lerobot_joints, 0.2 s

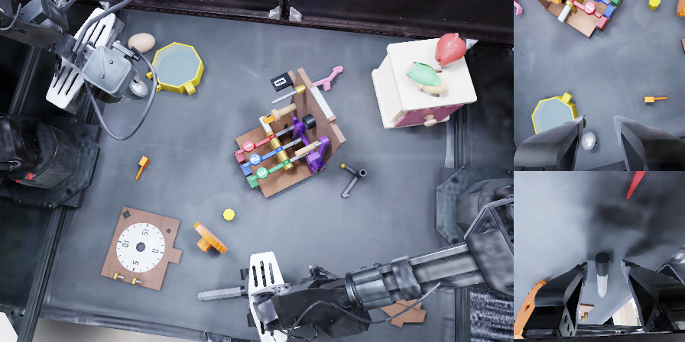R joints 27 28 4 -5 43 -166, -214 -7 19, -7 25 -97, -97 -26 0, 44. L joints 29 -32 36 -7 67 52, 106 238 211, 4 -33 -94, -92 36 -16, 27. Camera -128 -18 718, 23 4 -97, 13 -99 -1
{"right_j1.pos": 26.5, "right_j2.pos": 27.7, "right_j3.pos": 3.7, "right_j4.pos": -4.5, "right_j5.pos": 42.8, "right_j6.pos": -165.5, "right_grip.pos": 65, "left_j1.pos": 29.4, "left_j2.pos": -32.4, "left_j3.pos": 36.0, "left_j4.pos": -7.1, "left_j5.pos": 67.5, "left_j6.pos": 52.3, "left_grip.pos": 41}

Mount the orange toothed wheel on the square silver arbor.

{"right_j1.pos": 26.3, "right_j2.pos": 28.6, "right_j3.pos": 3.2, "right_j4.pos": -4.7, "right_j5.pos": 42.8, "right_j6.pos": -165.1, "right_grip.pos": 66, "left_j1.pos": 29.4, "left_j2.pos": -32.4, "left_j3.pos": 36.0, "left_j4.pos": -7.1, "left_j5.pos": 67.5, "left_j6.pos": 52.3, "left_grip.pos": 43}
